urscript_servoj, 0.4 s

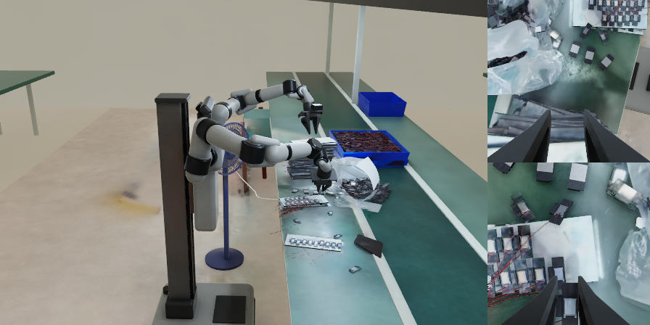R joints -78 42 -68 -96 29 30 -63, 513 -41 74, -4 42 -91, 100 10 0, 17. L joints -62 71 -25 -112 26 47 -88, 500 219 248, 12 -49 -86, -97 -26 1, 29. Torso joints 440. Base. Camera 248 -1806 834, -3 94 -34, 100 3 0
servoj([-1.3631, 0.7269, -1.1924, -1.6706, 0.5044, 0.5314, -1.1030]) # right
rq_move(206) # right
servoj([-1.0781, 1.2449, -0.4335, -1.9582, 0.4585, 0.8153, -1.5326]) # left
rq_move(172) # left
set_torso([0.440])
set_base([0.000, 0.000, 0.0000])

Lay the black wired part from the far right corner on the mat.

servoj([-1.3668, 0.8830, -1.2225, -1.7563, 0.5284, 0.4838, -1.1031]) # right
rq_move(220) # right
servoj([-1.1105, 1.2301, -0.4887, -1.9512, 0.4548, 0.8045, -1.5223]) # left
rq_move(171) # left
set_base([0.000, 0.000, -0.0001])
